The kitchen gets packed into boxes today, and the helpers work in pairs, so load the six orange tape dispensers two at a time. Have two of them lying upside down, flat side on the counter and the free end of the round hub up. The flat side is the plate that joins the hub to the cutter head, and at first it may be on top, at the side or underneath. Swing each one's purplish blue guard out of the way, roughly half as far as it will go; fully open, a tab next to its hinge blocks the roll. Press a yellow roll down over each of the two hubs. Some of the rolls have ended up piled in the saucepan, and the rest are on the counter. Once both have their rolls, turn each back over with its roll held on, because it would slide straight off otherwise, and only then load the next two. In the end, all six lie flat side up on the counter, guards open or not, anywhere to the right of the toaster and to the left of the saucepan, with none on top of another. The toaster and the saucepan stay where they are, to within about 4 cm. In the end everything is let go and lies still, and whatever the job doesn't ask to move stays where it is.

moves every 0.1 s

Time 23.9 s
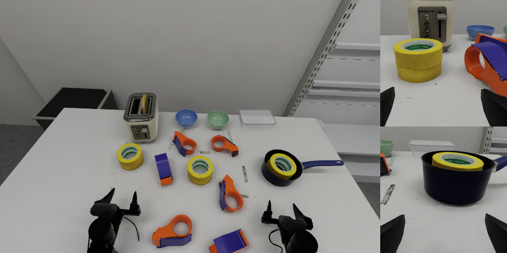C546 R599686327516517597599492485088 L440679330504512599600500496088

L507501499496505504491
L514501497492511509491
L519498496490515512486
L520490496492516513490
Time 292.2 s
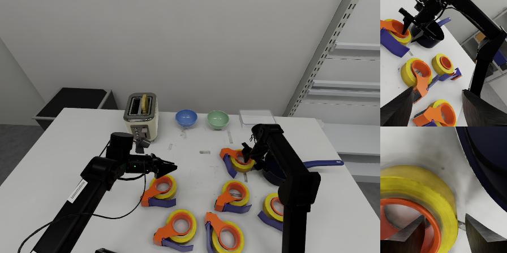C546 R576696372488599497549504413043 L492635332592535520539433437050

L499503501
L499502501
hold
R502482500502501500500
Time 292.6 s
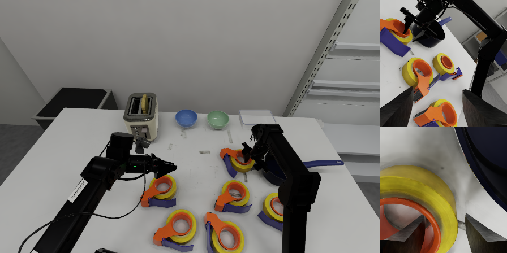C546 R576696371488599497549504413043 L492635332591535520540433437050

R504466501505501500500
R509465488503499499500
R513475474499497498500
R511489477497497498500
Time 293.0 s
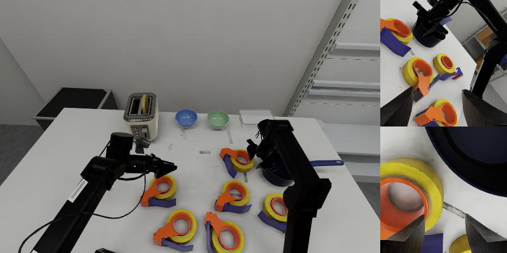C546 R579684366489599500550506414043 L492635332591535521540433437050

R511498476498495497500
R512502470499494497500
R515501466500494497500
R510500481501496498500
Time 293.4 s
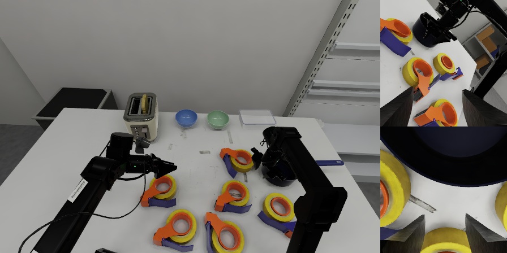C546 R583684354492600496555501417043 L492635332591535521540433437050

R509501481502495498505
R511502473502494497505
R513500469502494497500
R510500481502496498500
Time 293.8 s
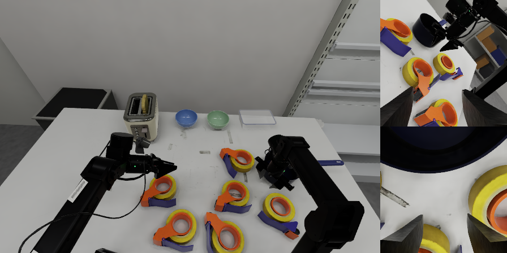C546 R586684344495600497560500420047 L492635332591535521540433437050

R508501485502496498500
R507501485502496498500
R507500485501497498500
R506501488501498499500
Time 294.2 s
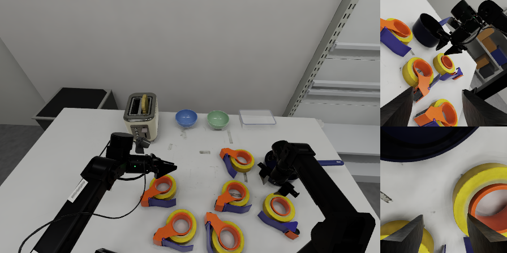C546 R589685337498600498564500423047 L492635332591535521540433437050

R505501491501498499500
R505500493
R504500495501498499500
R504500495
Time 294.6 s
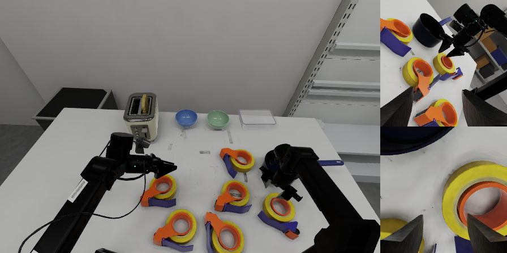C546 R590685334499600498565499424047 L492635332591535521540433437050

R503500494501498499500
R504500494
R503499497
hold
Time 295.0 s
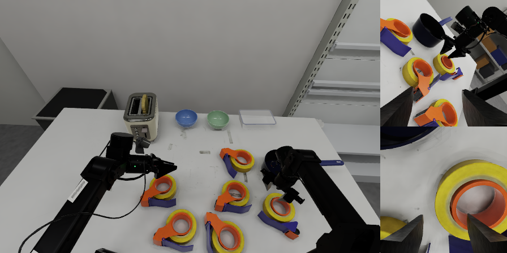C546 R591685332499600498566499425047 L492635332591535521540433437050

hold
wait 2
R500511500501501500500
R500522500502501500500
R500526501
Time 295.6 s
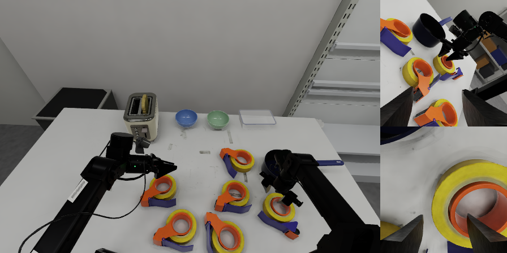C546 R591691331499600498566499425047 L492635332591535521540433437050

R500524504
R500517504
R500512503
R500506502501501500460
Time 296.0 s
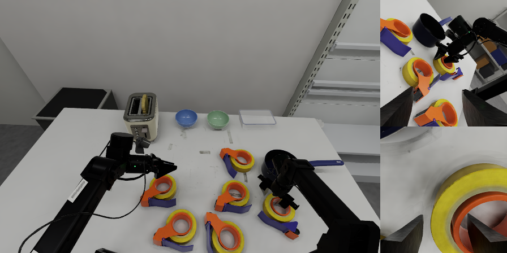C546 R591697331499600500566500425041 L492635332591535521540433437050

R500503501500501500460
R500501501500501500466
R500501500500501500473
R500501500500501500473
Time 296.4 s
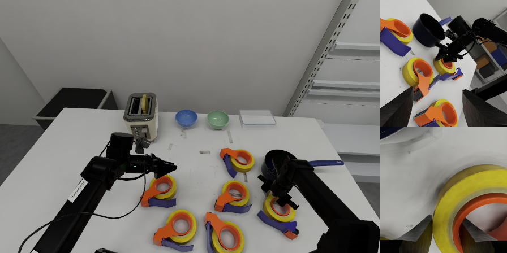C546 R591697332499600500566501425028 L492635332591535521540433437050

R500501500500500500473
R499486500
R498471501500500501490
R497468500
R487470498500500507490
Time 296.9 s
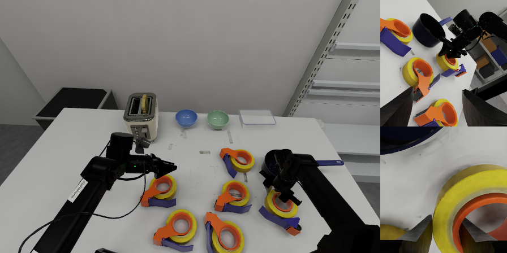C546 R591689333498600502566503425028 L492635332591535521540433437050

R478470497500499512490
R477472498500499513490
R472474498501498516490
R467476498501498519490
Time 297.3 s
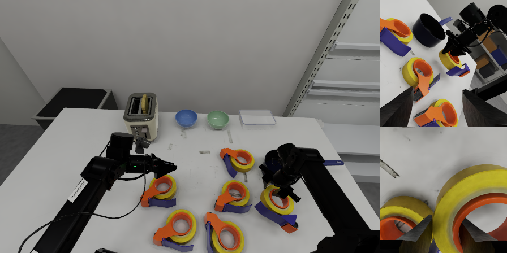C546 R583679333482598503566514426028 L492635332591535521540433437050

R473483499501498515490
R472483500502498516490
R468480501503498518490
R473482501502498516490
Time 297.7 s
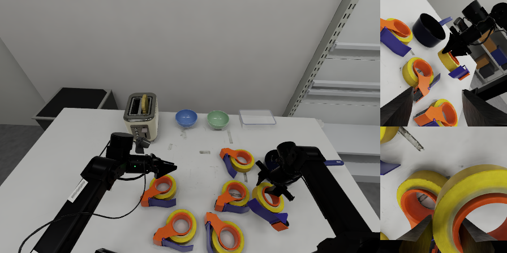C546 R573674334464593504563528428028 L492635332591535521540433437050

R470481501503498517490
R467480501503498519490
R472483501502499517490
R470481501502499518490
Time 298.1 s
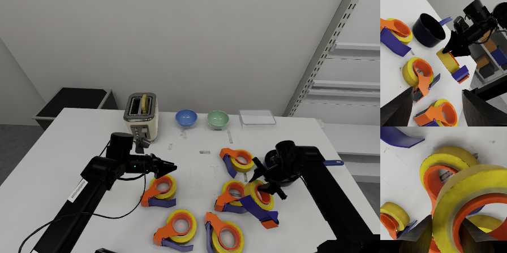C546 R565670334450586506560539430028 L492635332591535521540433437050

R466479501502499520490
R470481500502498518490
R469478500502498519490
R466476501502498521490
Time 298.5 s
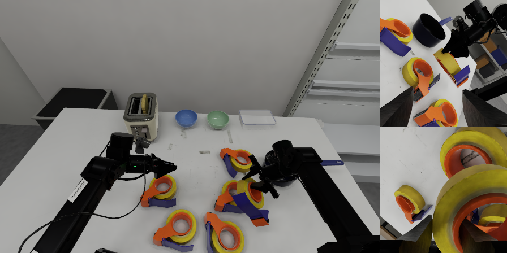C546 R555665335435575507553552433028 L492635332591535521540433437050

R470478500502498519490
R470476500502498520490 L504507501497502495500
R466473501502498522490 L508515502494505490500
R470474500502498520490 L507511501495505491500
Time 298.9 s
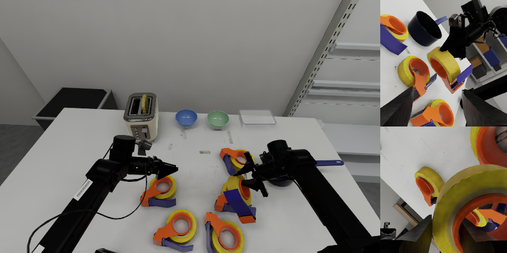C546 R545660335422562508543562434028 L494640333594531517534428439050

R470472500502497521490 L507506502495506490500
R467470500502497522490 L508505502494507488500
R471472499502496520490 L506505501494505491500
R471469498503496521490 L507501501495506490500
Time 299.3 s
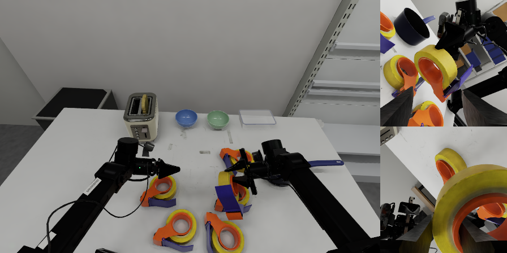C546 R536655337412547509531570436028 L496642334598520509522421443050

R468468498503496523490 L508499501494507488500
R473470498503495520490 L507500501495506491500
R473467498503495521490 L507506500495506491500
R473469497503495521490 L507513500495506491500
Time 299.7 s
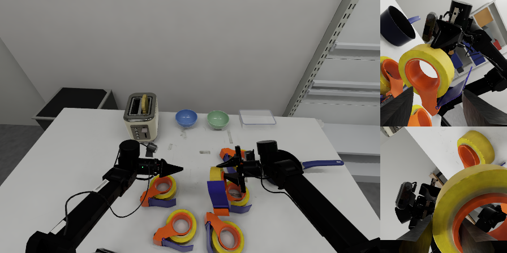C546 R526649338405529510517577438028 L498645335600509502508415448050

R474469495503494520490 L506513501495505492500
R480470495504494516490 L503510500498504495500
R484475494504494513490 L502511498499503497500
R487478494503494511490 L501513498
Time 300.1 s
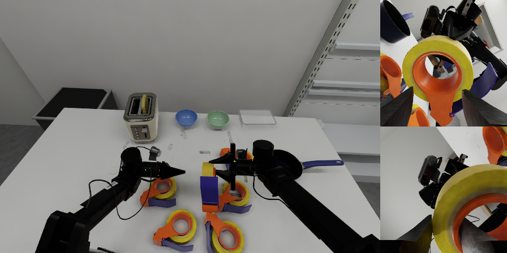C546 R520644338402515509507579440028 L499650335600503498501413450050

R490482494503495509490 L501511498
R492484494503495508490 L501510498499501499500
R492485495503496507490 L501509498
R493486495504496507490 L501508499
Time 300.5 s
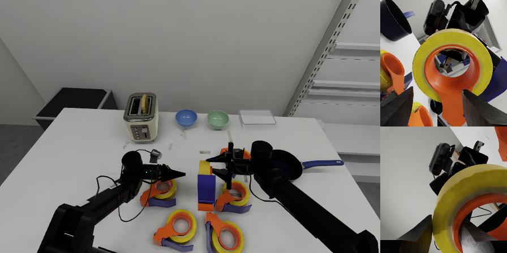C546 R516641338400507507501580440028 L500654335600502498500413451050

R493486495504496506490 L501508499
R494486496504496506490 L501509498499501499500
R495488495503497505490 L501506498
R497490495503497503490 L501502498
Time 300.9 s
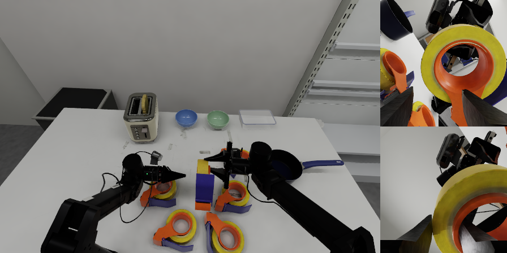C546 R514640338400503506498580440028 L500656335600501497499413451050

R498491495503497502490
R499491496503498502490 L500502499
R499491496504498502490 L500502499
R499491496504498502490 L500502499
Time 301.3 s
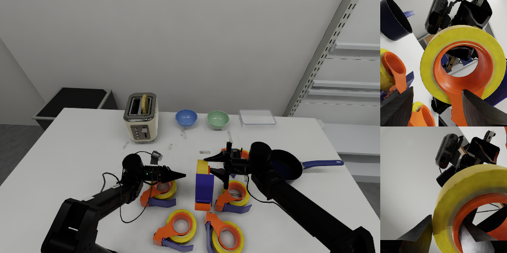C546 R514640338400503506499580440028 L500656335600501497499413451050

R499490496504497502490 L500501498
R499490496504497502490 L500501498
R499491496504497502490 L500502499
R499490496504497502490 L500502499
R499490496504497502490 L500501498
R499490495504497502490 L500501498
R499489495504497502490 L500502498
R499489496504497503490 L500501498
R499489496504497503490 L513504501497502499500
R500489495504497502490 L525507503496504497500
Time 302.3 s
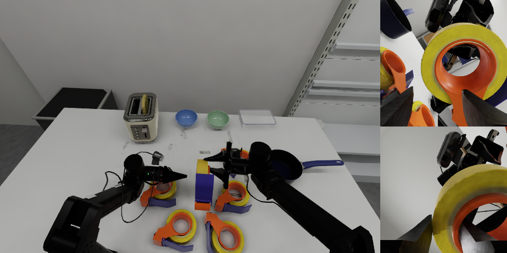C546 R514640338400503506498580440028 L503658335600500495497412453050

R500490495503497502490 L520505503497503498500
R500490495503497502490 L518500502499501498500
R499489495504497502490 L519499503499501498500
R500489495504497502490 L519502502
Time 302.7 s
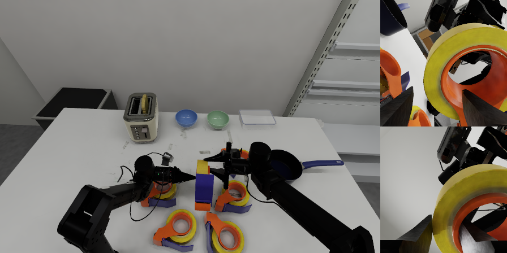C546 R514640338400503506499580439028 L510659335600498491494411455050

R500489495504497502490 L515500502
R499489495504497503490 L513499501
R500488495504497503490 L512500501
R500488495504497503490 L510500501
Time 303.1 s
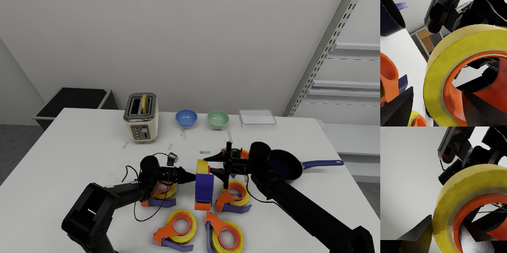C546 R514640338400503506498580440028 L515659335600497491494411455050

R499490495504497502490 L509500501
R499490495504497502490 L506500501
R500490495504497502490 L506500501
R500490495504497502490 L507500501
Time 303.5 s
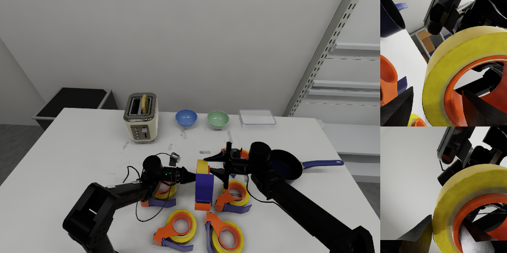C546 R514640338400503506498580440028 L517659335600497491494411455050

R500490495504497502490 L507500501
R499490495504497502490 L505501501500500500460
R499490495504497502490 L502501501500500500460
R500491496504498502490 L501501501500500500464
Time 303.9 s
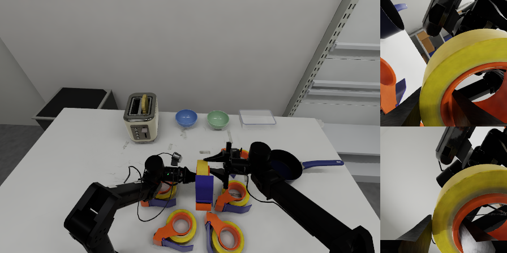C546 R514640338400503506499581441028 L519658335600497492494411455029

R500490496503498502490 L501502501500500500472
R500490496502498502490 L500502501500500500472
R500490496502498502490 L500502501500500500472
R500490496502498502490 L500502500
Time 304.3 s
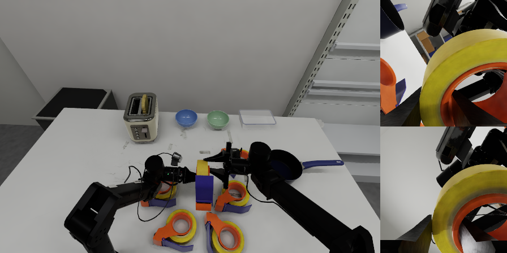C546 R514640338400503506499581441028 L519658335600497492493411455029

R500490496502498502490 L500502500
R500490496502498502490 L500502500
R500490496502498502490 L500502500
R500491496502498502490 L500502500
R500492497501498502490 L500502500
R500493497 L500503501
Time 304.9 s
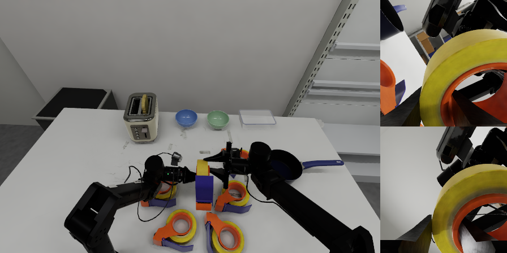C546 R514640338400502506499581442028 L519658335600496492493411455029

R500493497 L500503501
R500494497 L500503500
R500494497 L500504500
R500494497 L500504500
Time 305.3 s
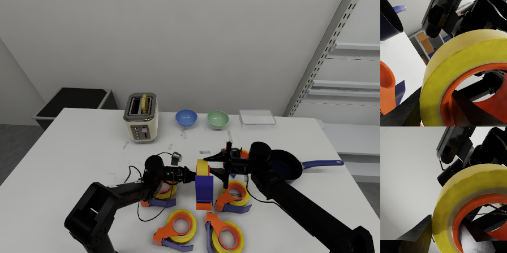C546 R514639338400502506498581442028 L519658336600496492493411454029

R500495497 L500504500
R500495497 L500504500
R500495497 L500504500
R500495497 L500504500
R500495497 L500504500
R500495497 L500504500
R500495497 L500503500
R500495497 L500503500
R500496497 L500503500
R500496497 L500503500
R500497497 L500504500
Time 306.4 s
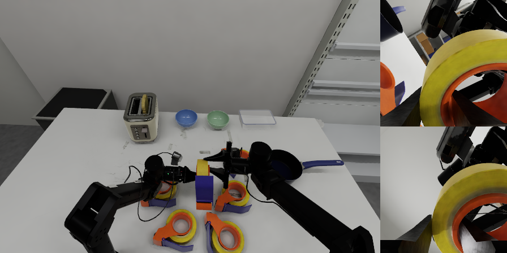C546 R514639338400502505498581442028 L519657336600496492493412454029

R500497497 L499504500
R500497498 L499504500
R500497498 L499504499
R500497497 L499504499
R500497497 L500504499
R500497498 L500504499
R500497498 L499504500
R500497498 L499504500
R500497498 L499504499
R500497498501499500521 L499504499
R500498498501499500521 L499505499
R500499500502500500517 L499505499498501501474
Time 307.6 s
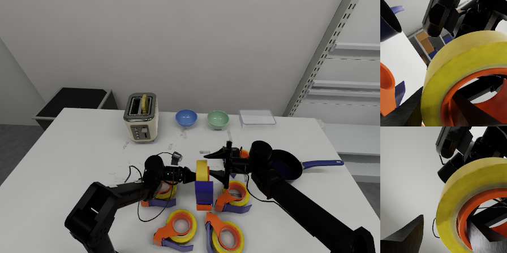C546 R514637336400501502499580440048 L519657335599496491492413451026

R500503503503502500500 L500504500496500501474
R500503503503502500500 L500503501496499501475
R500503503503502500500 L499504501496499501490
R500504503503502499500 L499504501495499502490
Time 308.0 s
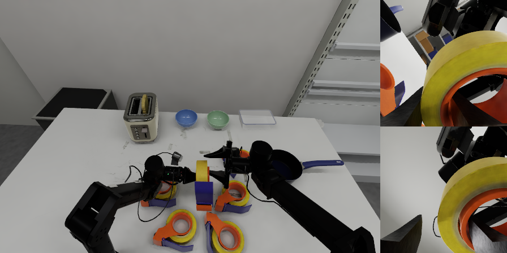C546 R514637336400500502499580440050 L519657335599496491492413451026

R511503502503502499500 L492505502495499502490
R523503502503502499500 L486505502495499502490
R530501500506502498505 L480507505494498506490
R500500500500500500505 L500500500500500500490
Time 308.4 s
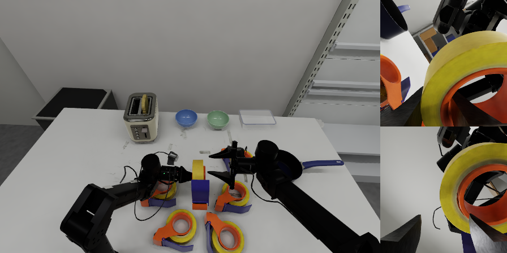C546 R518636335400500500500580440052 L515659336600499492495412453026

R500500500500500500500 L500500500500500500490
R495516506495502498500 L500488499505500497490
R502522513495506496500 L496487500504500498490
R499522512495506496500 L499487499503500498490
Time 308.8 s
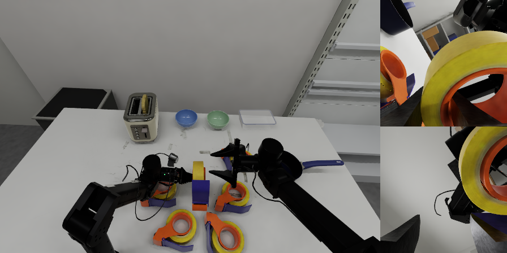C546 R519630332400497494501583444054 L515662337600501492497410456026

R498522512495506496500 L498488500502499499490
R498521512496506497500 L494490501500498502490
R498521512496506497500 L491493502499498504490
R498521512496506497500 L491493502499498503490
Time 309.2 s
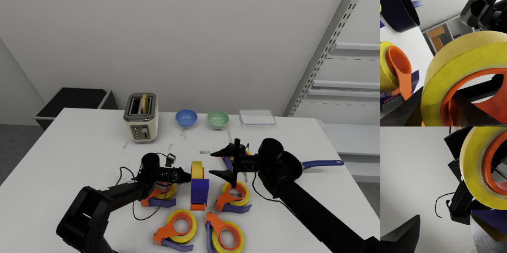C546 R519630332400497494500583444054 L512664337600506495503408461026

R498522512496506496500 L496490501
R498522512496506496500 L500486500504501498490
R498522512496506496500 L501484500505501498490
R498521512496506496500 L501484500505501497490
